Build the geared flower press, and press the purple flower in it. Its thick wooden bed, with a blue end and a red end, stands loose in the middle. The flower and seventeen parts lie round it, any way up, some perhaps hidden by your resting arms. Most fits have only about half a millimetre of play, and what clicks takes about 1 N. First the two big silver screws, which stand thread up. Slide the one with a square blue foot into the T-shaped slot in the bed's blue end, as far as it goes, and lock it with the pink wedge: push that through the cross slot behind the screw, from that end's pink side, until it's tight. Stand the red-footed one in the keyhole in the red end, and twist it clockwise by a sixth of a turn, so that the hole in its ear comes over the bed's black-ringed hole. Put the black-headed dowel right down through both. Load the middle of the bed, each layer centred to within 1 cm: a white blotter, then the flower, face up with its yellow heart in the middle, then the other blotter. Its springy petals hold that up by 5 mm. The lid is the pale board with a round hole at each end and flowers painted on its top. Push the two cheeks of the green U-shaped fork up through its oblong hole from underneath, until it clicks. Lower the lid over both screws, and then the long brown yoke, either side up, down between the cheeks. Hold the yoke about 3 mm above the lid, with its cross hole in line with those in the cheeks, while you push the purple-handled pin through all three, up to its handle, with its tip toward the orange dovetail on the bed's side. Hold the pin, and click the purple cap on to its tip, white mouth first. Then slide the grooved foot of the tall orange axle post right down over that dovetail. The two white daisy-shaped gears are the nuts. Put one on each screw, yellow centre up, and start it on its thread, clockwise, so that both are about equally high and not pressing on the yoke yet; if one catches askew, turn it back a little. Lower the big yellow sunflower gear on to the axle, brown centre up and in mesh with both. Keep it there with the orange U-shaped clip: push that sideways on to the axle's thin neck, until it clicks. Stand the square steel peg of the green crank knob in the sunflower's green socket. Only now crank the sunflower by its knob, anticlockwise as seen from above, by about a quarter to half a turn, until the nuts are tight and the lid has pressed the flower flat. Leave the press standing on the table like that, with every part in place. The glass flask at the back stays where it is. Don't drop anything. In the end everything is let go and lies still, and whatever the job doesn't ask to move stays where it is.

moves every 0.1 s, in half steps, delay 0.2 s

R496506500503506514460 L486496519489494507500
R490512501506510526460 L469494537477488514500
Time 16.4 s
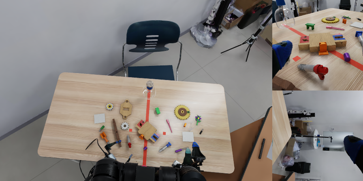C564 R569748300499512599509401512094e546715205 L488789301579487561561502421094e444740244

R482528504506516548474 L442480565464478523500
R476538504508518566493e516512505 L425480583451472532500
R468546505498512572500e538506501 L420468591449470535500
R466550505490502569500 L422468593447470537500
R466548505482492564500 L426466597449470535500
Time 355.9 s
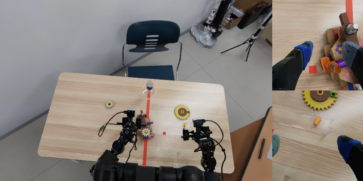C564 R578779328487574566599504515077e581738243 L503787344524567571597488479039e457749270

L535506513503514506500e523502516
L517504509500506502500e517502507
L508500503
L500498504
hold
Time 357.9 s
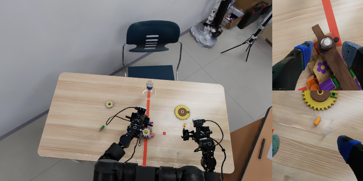C564 R578779328487574566599504515077e581738243 L511795350530566569593494465039e464749278

L502506502500500500461
L502502502500500500461e495496507
L502500502502502500475e493496507
L500498502502502500485
L500498502502502500485
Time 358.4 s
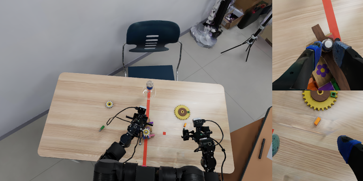C564 R578779328487574566599504515077e581738243 L511796351530567568594493466016e464749279

L502498500502502500485
hold
hold
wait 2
L492500503
L486500505500502500490
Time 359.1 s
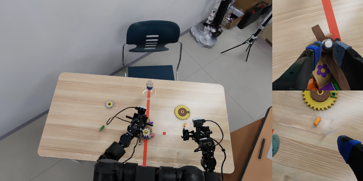C564 R578779328487574566599504515077e581738243 L511796351530566569593493465016e464749279

L482500506
L478500506500500502490
L475500508500500502490
L471500509
L469500511
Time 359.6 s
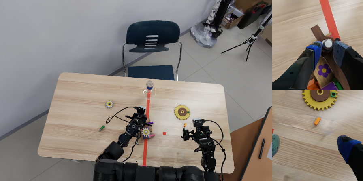C564 R578779328487574566599504515077e581738243 L511796351535565567591492460016e462748279

L473500510501496506490
L477500510501496506490
L477498510500494504490
L479498510500494504490
L479498510500494504490
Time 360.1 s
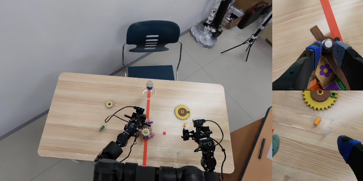C564 R578779328487574566599504515077e581738243 L510796351536566566591491459016e461748280

L483498508502496504490
L487498507
L490498505
L492498505
L496500502
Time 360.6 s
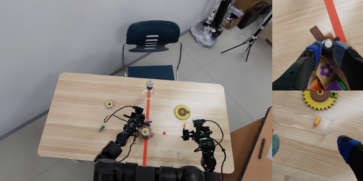C564 R578779328487574566599504515077e581738243 L508796351534566567591493460016e460748280

hold
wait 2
L500498502500498500525
L500498502500498500525
L504500498500500498519
L513506489496504496500
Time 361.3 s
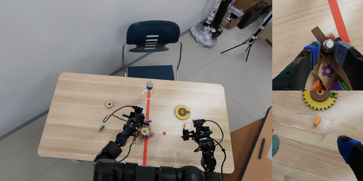C564 R578779328487574566599504515077e581738243 L505795354531565569593495463037e460748280

L511508489496504498500
L509504493
L506504495
L504504496
L502502496
L497484488498500500500
L490468481496498500500
L467458491497486494500
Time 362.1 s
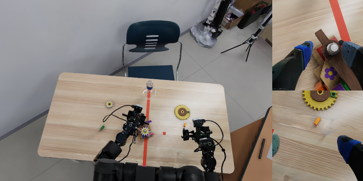C564 R578779328487574566599504515077e581738243 L506795352532566568592494462039e459748279

L448462501497476490500
L415480518495460486500
L396496529494448482500
L385510536492440479500
L385520538492438477500
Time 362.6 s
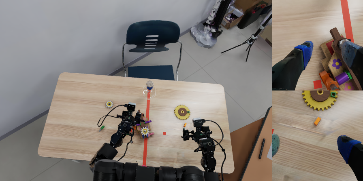C564 R578779328487574566599504515077e581738243 L494787354522566572598482487039e456747277

L387530540492438477500
L393538540490440477500
L411540540494450480500
L427544539497460484500
L458538528497476488500
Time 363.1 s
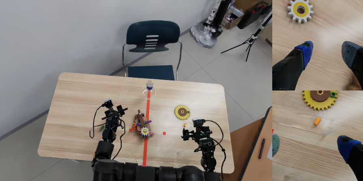C564 R578779328487574566599504515077e581738243 L467796364497571571586466538039e458747280

L476528520497484492500
L493508515502494496500
L499500508
L501496506
L500496504
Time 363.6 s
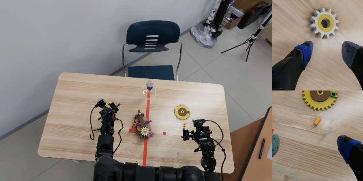C564 R578779328487574566599504515077e581738243 L461802369492572569579462548039e461745286

L502498502
hold
hold
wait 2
L497508508500498500461
L495518516500498500461
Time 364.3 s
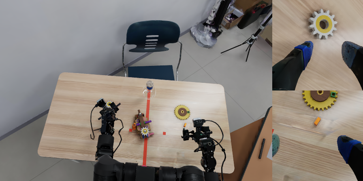C564 R578779328487574566599504515077e581738243 L462802369493572569579462548039e461745287

L499512512500500500475
L501508512500500500495
L499510514
L499512510
L501510510
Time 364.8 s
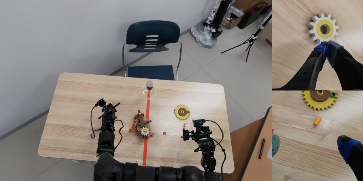C564 R578779328487574566599504515077e581738243 L461805372492572569579462549000e463743292

L501510510
L501510506
L502508504
L502508504
L502506502
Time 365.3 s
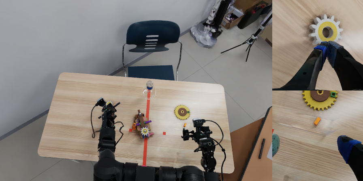C564 R578779328487574566599504515077e581738243 L460808373491572569578462549000e464740296

hold
hold
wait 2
L500504498
hold
hold
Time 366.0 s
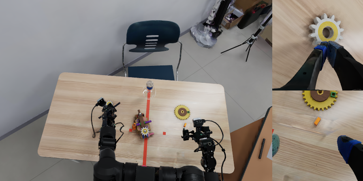C564 R578779328487574566599504515077e581738243 L460809374492571569578462549000e465738299

hold
L500510498
L500512498
L502506496
L504504496
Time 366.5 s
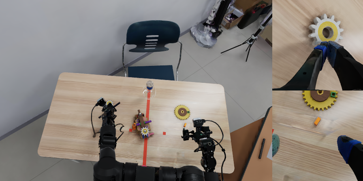C564 R578779328487574566599504515077e581738243 L460809375492570571578460548000e465737299

L502506480
L503508464496500500500
L504516453
L500520452
L504514457
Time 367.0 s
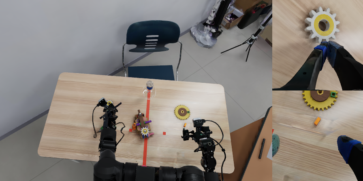C564 R578779328487574566599504515077e581738243 L462809371492571570578461548000e465742293

L507508461
L509512461
L511514461
L511512461
L513510463
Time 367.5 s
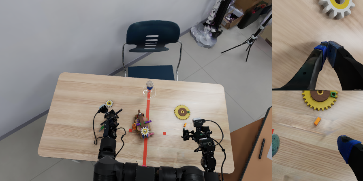C564 R578779328487574566599504515077e581738243 L464812362491572569579462549000e464747283

L511512463
L511512461
L506512471
L506510471
L505510469
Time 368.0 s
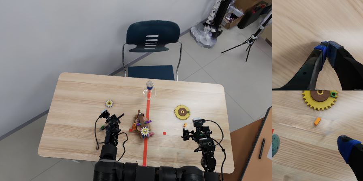C564 R578779328487574566599504515077e581738243 L467812356491570571579461548000e464750275

L507514467e490502479
L504512476e489500487
L504512476
L502514474
L504514472
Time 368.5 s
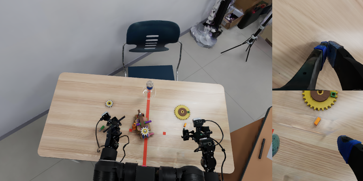C564 R578779328487574566599504515077e581738243 L469812353491570571578460548000e463750272

L503514470
L502516472494500501500
L500516478494500501500
L500516480492500501500
L500516482492500501500
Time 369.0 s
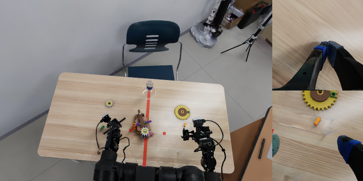C564 R578779328487574566599504515077e581738243 L469812350491569572578460548000e463751269

L498514482492500501500
L500500500500500500500
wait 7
L498486496
L495472492
L497458488502500502540
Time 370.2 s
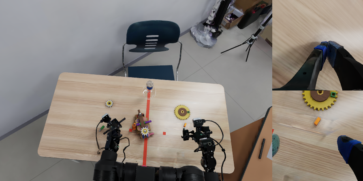C564 R578779328487574566599504515077e581738243 L469812349491570571578461549000e463751268

L497446488504500504540
L499464494504502502529
L498484500504502502510
L496492502
L497492506
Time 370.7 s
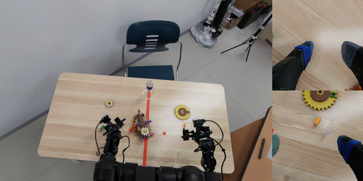C564 R578779328487574566599504515077e581738243 L469806346491570570578461549039e461751263

L497490508
L497490508
L499492506
L498494504
L500496502
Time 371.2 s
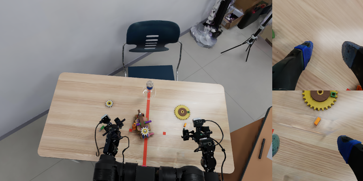C564 R578779328487574566599504515077e581738243 L469805346491570571578461549039e460750263

hold
hold
hold
L514486503500508504500
L530474503501518508500
L559452507503534514500
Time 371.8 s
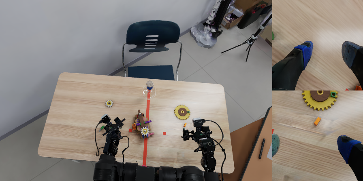C564 R578779328487574566599504515077e581738243 L470804346491570571579462547039e460750263

L577436507506544520500
L589432510508550521500e495498510
L589436512508552523500e502500520
L595446512508552521500
L605452511508556521500
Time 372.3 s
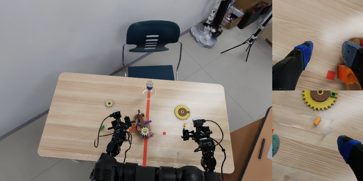C564 R578779328487574566599504515077e581738243 L486792346506567574597477513039e457749266

L588470514506548520500
L572486520505538516500
L546502518505524512500e526502524
L531508513503514506500e525504512
L516508505
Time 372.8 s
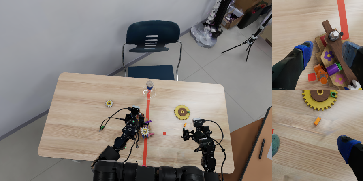C564 R578779328487574566599504515077e581738243 L505786348524566571596493473039e458749274

L506502503
hold
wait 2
L505514506
L507524511
L507524509
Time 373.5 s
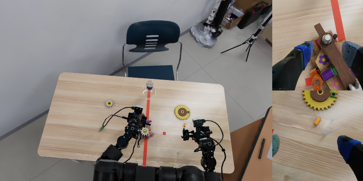C564 R578779328487574566599504515077e581738243 L506788349525566571596494472039e461749276

L507518507
L507516507
L505516506
L505512506
L503512506
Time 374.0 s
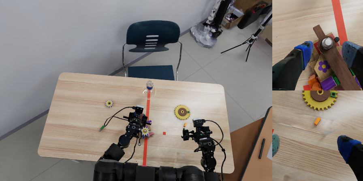C564 R578779328487574566599504515077e581738243 L507794351525567570596494472039e464749277

L503512506
L502512504
L502508502500500498460
L502502502500500498461e493496507
L500500500500500498475e493496507
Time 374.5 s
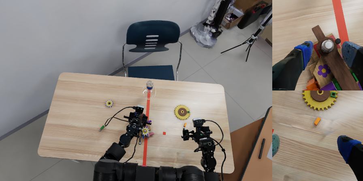C564 R578779328487574566599504515077e581738243 L508796352525566570596494471025e465749278

L502498502502502500485
L500500500502500500485
L502498500500500500485
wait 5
L494500501500512500490
L490500503502524502490
L490500503502516502490
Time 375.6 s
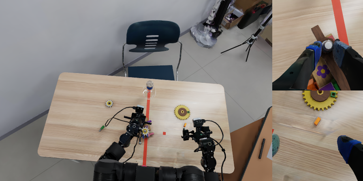C564 R578779328487574566599504515077e581738243 L508796352528566569595493469016e464749279

L490500503
L492500503
L492500503
L494500503
L494500501
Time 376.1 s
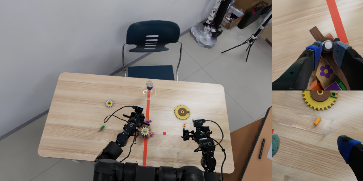C564 R578779328487574566599504515077e581738243 L507796352533566567592493461016e461748279

L496500500
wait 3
L498500500500498500525
L498500500500498500525
L502500500498500498519
L508500497
L506500497
L506500499
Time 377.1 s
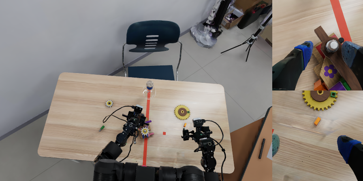C564 R578779328487574566599504515077e581738243 L506796352532566568593494462039e460748279

L506500499
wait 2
L495484490
L490468481
L472456476
L453460468
L435472468502500502500
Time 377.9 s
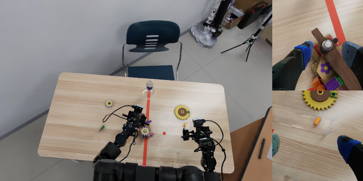C564 R578779328487574566599504515077e581738243 L506790350534565568592493461039e457747277

L427486468504500502500
L427498468502500502500
L429504468502502502500
L427508468
L421512467500500502500
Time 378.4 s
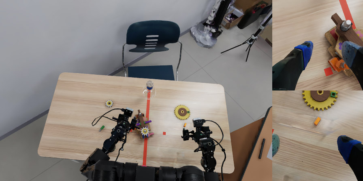C564 R578779328487574566599504515077e581738243 L490785343535562570591493460039e444744268

L446510475
L444516475500498502500
L441516473
L423524469500500504500
L441522473
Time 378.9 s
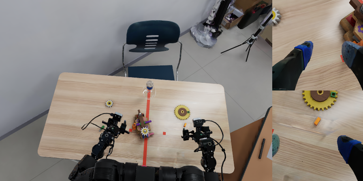C564 R578779328487574566599504515077e581738243 L476786338536560571591493460039e436737260

L441524473498498502500
L437524471
L423532469500498504500
L446526475
L448528475498500502500
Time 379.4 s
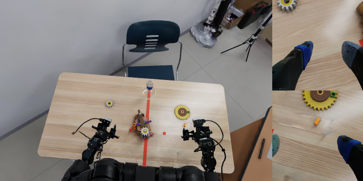C564 R578779328487574566599504515077e581738243 L461791333537558573591494459039e430732255

L444530475
L431536474500498502500
L450526480
L463528487
L471528493
